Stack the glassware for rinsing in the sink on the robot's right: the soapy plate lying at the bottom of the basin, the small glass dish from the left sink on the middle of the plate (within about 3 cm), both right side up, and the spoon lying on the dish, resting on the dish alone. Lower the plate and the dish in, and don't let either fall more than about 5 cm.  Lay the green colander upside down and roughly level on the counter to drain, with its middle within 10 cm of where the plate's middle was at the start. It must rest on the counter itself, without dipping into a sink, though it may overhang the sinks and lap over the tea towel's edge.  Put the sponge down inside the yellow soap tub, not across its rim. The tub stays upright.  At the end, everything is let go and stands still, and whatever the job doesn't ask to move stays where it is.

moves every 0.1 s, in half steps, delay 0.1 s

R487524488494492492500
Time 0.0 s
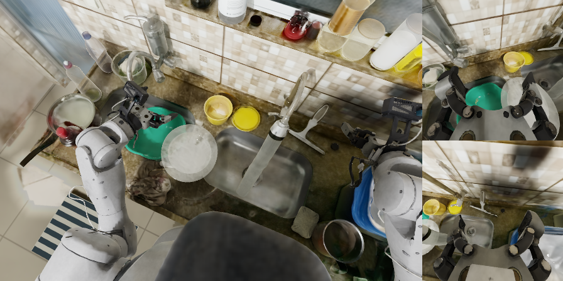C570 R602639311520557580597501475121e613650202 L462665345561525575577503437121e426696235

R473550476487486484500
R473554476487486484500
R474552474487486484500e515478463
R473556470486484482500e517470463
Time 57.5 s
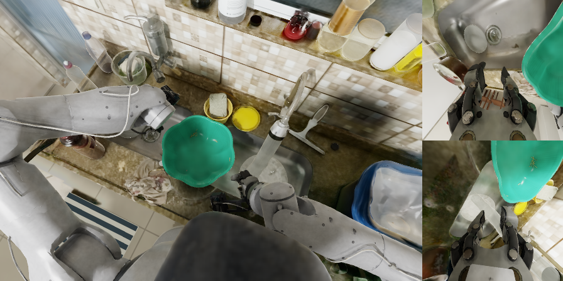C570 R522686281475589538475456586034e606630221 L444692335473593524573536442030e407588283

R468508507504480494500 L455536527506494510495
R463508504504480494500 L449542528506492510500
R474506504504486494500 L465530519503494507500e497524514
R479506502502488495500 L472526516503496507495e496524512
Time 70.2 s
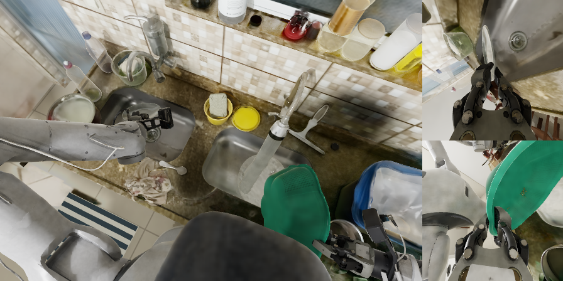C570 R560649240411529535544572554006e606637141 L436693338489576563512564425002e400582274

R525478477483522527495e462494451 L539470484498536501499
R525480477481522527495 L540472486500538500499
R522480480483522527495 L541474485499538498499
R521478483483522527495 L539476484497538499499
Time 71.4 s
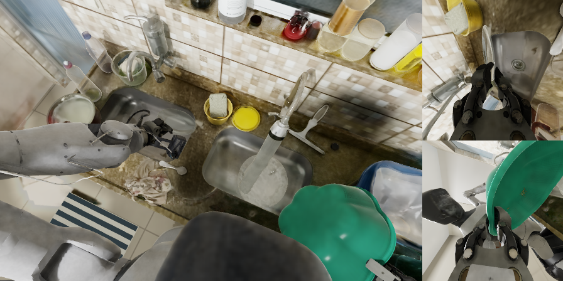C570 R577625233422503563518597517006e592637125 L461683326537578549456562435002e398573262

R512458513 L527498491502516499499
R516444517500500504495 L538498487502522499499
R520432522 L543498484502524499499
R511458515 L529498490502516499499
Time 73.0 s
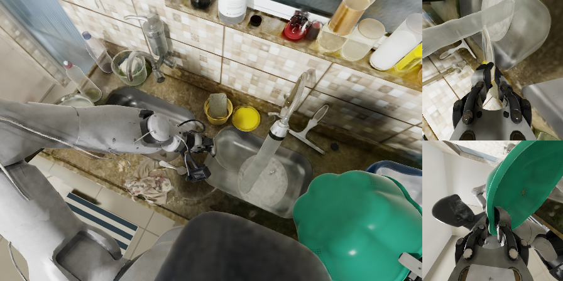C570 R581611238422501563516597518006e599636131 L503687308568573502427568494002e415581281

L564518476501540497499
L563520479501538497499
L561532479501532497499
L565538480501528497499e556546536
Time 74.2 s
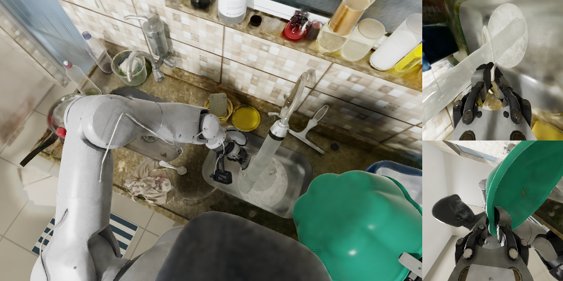C570 R581611238422501563516597518006e599636131 L533708301563571469436571529002e446602296

L523522493499506498499
L526522494499508498499
L523522493500508500499
L520518492
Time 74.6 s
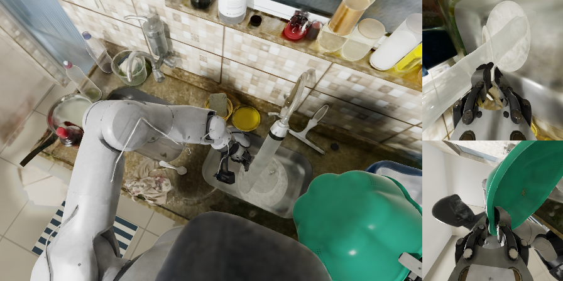C570 R581611238422501563516597518006e599636131 L536714301562571466437571532002e451609297

L519512492499504498499e508524503
L516510491e505522502
L516510496499504498499
L514510497
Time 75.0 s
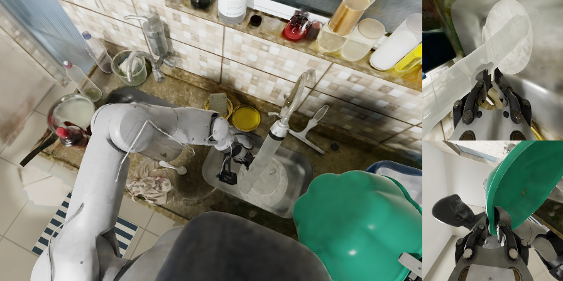C570 R581611238422501563516597518006e599636131 L538717301562571465438571534002e453613298

L516510491499504498499
L514506492
L510500492
L508496493
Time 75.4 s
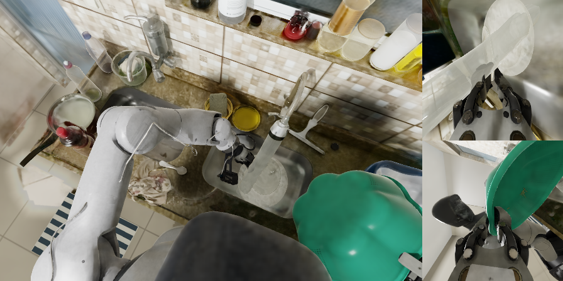C570 R581611238422501563516597518006e599636131 L540719301561570464439571534002e454615298

L506496493
L507496495
L507496495
L507498495
L503498497
hold
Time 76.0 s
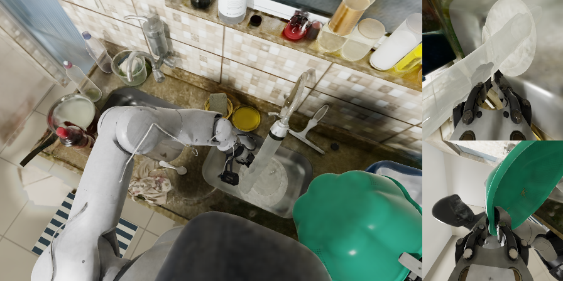C570 R581611238422501563516597518006e599636131 L541719300561570464439571535002e455615298

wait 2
L507520497
L514542492
L516556487
L516554487
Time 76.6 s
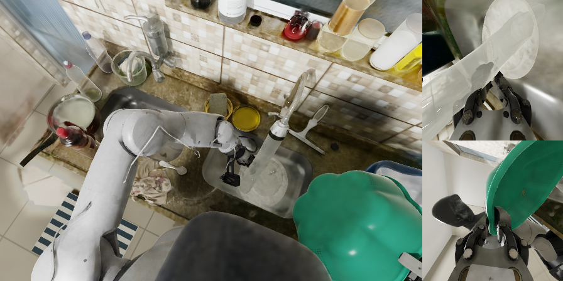C570 R581611238422501563516597518006e599636131 L543723299562570464439572535002e457619297

L510534494
L498530501
L490532506
L488528503
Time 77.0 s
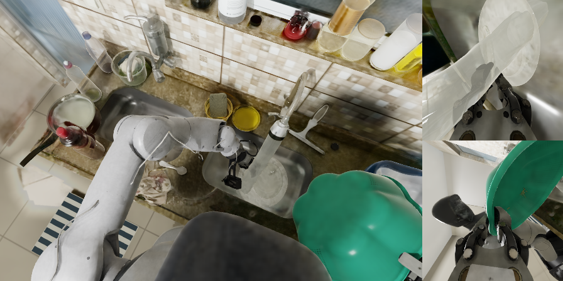C570 R581611238422501563516597518006e599636131 L544730299562569463440572535002e460625297

L487526501
L488526503
L488528503
L491520499
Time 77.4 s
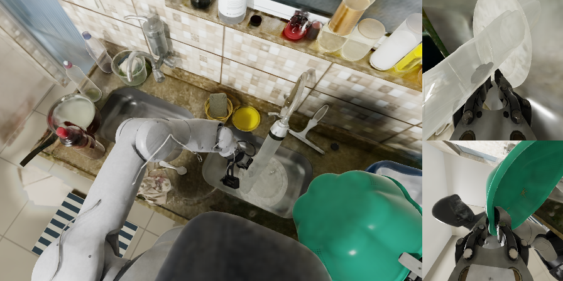C570 R581611238422501563516597518006e599636131 L543734300562569464440572535003e460628297

L491518499
L491518499
L489522500
L489524500
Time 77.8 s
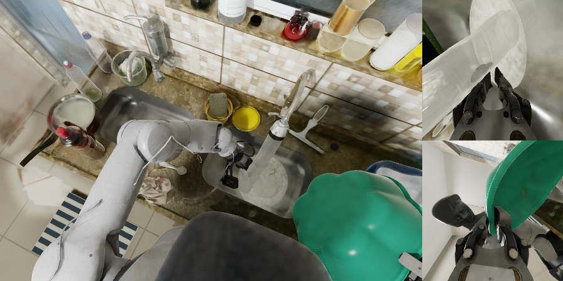C570 R581611238422501563516597518006e599636131 L543736300562569464440572535003e460630297

L490520497
L492514497500502504520
L494510496499502503520
L497506499501500502515e492508501
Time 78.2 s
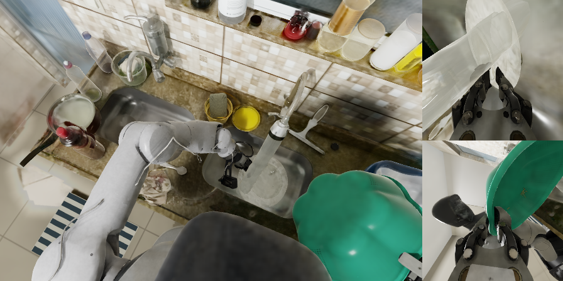C570 R581611238422501563516597518006e599636131 L542738300562570463440572535013e460632296

L496506500
hold
L497504499
hold
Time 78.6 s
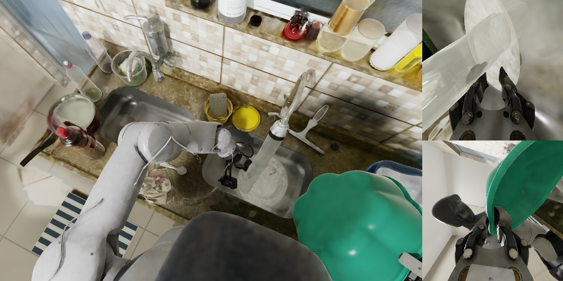C570 R581611238422501563516597518006e599636131 L541739300561570463439571535022e459633297

hold
hold
hold
hold
hold
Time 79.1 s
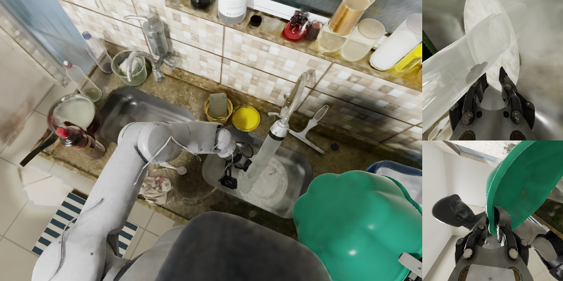C570 R581611238422501563516597518006e599636131 L541739300561570463439571535022e458632297

L479482513498498501500
L460466523497494503500
L453430534497484508500
L455404532494476511500
L447394528494472511500
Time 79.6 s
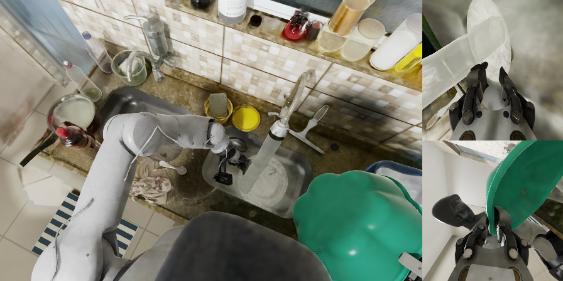C570 R581611238422501563516597518006e599636131 L533730304560572466433569527022e451623299

L436400524494472511500e409410499
L446428511492470512500e422438493
L465452504492468512500
L465468495491470515506
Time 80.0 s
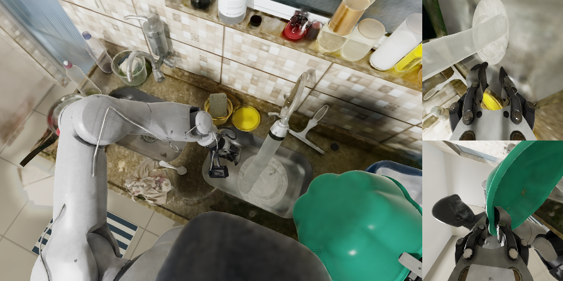C570 R581611238422501563516597518006e599636131 L522714307559577476422562507022e436607299

L462472498491468515506
L459476495491468515507
L458478493491468515500
L458480491491468515505
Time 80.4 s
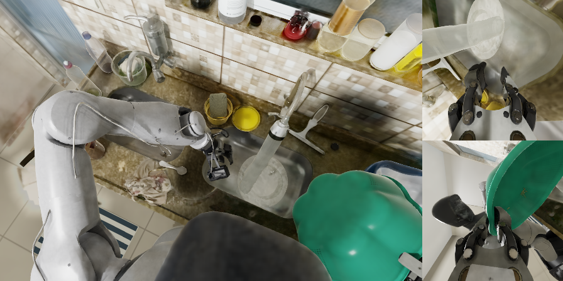C570 R581611238422501563516597518006e599636131 L514710306555582484417552483029e428601296

L457480490490468513500e451484486
L455480490491468515505e450488484
L458480491491466515500
L459480491490466513505
